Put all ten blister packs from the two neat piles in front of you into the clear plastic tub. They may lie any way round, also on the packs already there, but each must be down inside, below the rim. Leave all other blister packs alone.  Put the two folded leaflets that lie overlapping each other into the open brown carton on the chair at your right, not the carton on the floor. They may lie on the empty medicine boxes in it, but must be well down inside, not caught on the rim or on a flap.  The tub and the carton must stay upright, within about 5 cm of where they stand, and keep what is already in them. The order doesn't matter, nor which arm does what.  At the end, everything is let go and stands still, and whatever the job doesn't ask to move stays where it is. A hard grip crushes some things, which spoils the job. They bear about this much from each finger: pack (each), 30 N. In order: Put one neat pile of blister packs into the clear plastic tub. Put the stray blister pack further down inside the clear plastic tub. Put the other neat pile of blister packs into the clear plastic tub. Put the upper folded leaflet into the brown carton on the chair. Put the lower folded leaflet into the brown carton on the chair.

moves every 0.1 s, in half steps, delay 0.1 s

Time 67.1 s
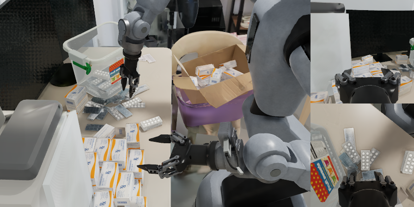C541 R469692491483599500553509416054e530554530 L492647380410530530530496595090e644656358

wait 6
R500514500502500492495
R500526500502500484495
R498522501503500486492
R493518502503500488492
R496524501504500483493
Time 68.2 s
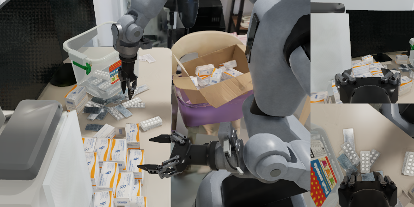C541 R469696491492600501554505416047e527558528 L492647380410530530530496595090e644656358

R496520501503500486500
R492520500
R496522501
R502526500
R501520502
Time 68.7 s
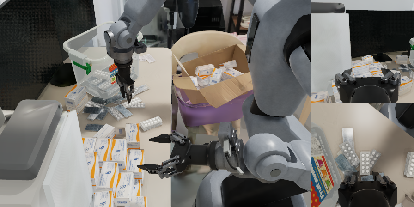C541 R468702490499600502554502416042e523564525 L492647380410530530530496595090e644656358

R500518502
R500514502
R500512502
R499508504
R500508502
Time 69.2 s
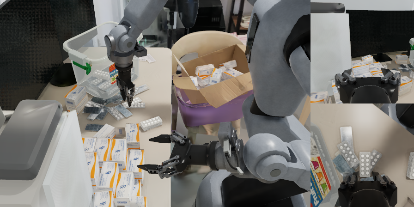C541 R468705490499600502554502416042e522566524 L492647380410530530530496595090e644656358

R500506502500500500495
R500504502500500500495
R500502502500500500492
R500502502500500500492
R500502502500500500492
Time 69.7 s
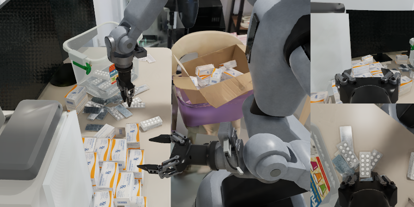C541 R468706491499600502554502416035e522567524 L492647380410530530530496595090e644656358

R500500502500500500495
R500488502
R500476502
R500468500500500500506
R500466498
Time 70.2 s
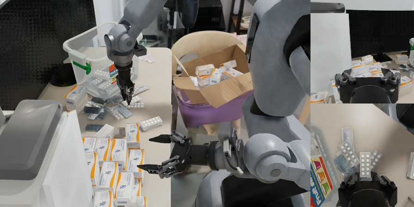C541 R468703491499600503554503416033e523565525 L492647380410530530530496595090e644656358

R503472495
R501482494
R503494497e502490492
R503496497
hold
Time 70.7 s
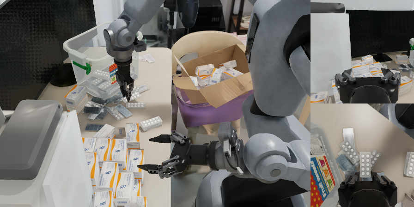C541 R468699491499600502554502416033e524562525 L492647380410530530530496595090e644656358

hold
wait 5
R501496496498502501500e504498509
R498478483490506506500e511494538
R490448466482510512500e526492577
R481412452473512518500e540492608
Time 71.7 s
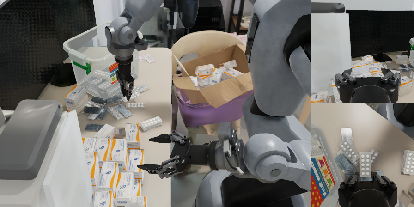C541 R467694489495600497550500414033e528561533 L492647380410530530530496595090e644656358

R473376444467514523500e558498627
R465340452465516530500e574504637
R461310465464516536500e587512636
R466292487467518539500e597522628
R472294511474518539500e596528609
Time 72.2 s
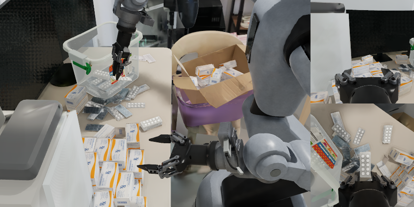C541 R459654482467590473539487409033e544563562 L492647380410530530530496595090e644656358

R483312525478516536500e587530587
R493350529484512529500e570526564
R499406520491508518500e544518538
R502462509496504509500e519508515
R502492500
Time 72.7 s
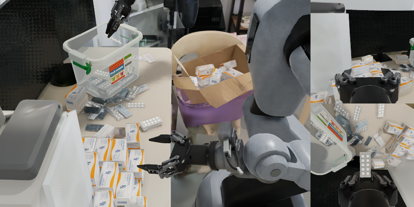C541 R458623488446578468533484407033e559568578 L492647380410530530530496595090e644656358

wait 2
R497500503
R497500503
hold
R481504510496508499500e492506498
R439520536487530495500e477522494
R393554580477558486500e455548490
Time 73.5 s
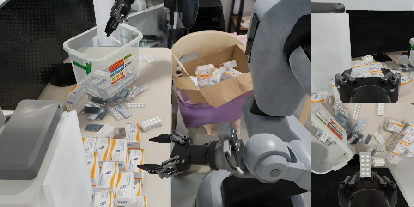C541 R455624490445577468528481406033e559570578 L492647380410530530530496595090e644656358

R374604627472584474500e440574485
R395662665471604460500e437594482
R452712678473612444500e441608479
R520738664474610433500e454614480
R572730628478598432500e468608481
